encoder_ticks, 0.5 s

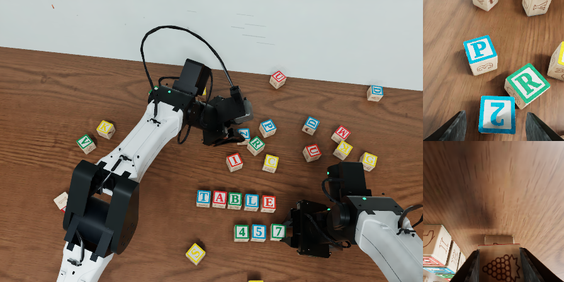R joints 5 104 60 -40 -28 93, 317 -148 43, 5 46 -89, -100 -3 -7, 29. L joints -18 156 136 -41 44 52, 549 -31 48, 14 -76 -64, -98 -18 -1, 48. Camera 134 9 777, 46 3 -89, 11 -99 3
2110,3228,2733,1588,1729,3109,29,1846,3819,3597,1577,2545,2636,48

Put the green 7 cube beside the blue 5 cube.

2113,3280,2738,1602,1733,3105,18,1842,3851,3606,1589,2544,2639,49
